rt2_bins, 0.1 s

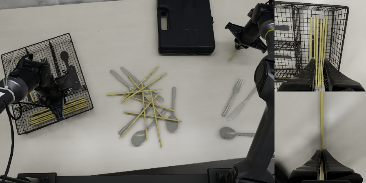R 500 -420 34, 12 -5 -99, -65 -76 -4, 4. L 267 229 87, 1 -1 -100, -94 -34 -1, 14. Camera -2 0 849, 37 -3 -93, -3 -100 2

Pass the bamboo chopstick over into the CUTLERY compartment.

0 128 128 135 127 125 128 255 128 128 127 128 128 128 218
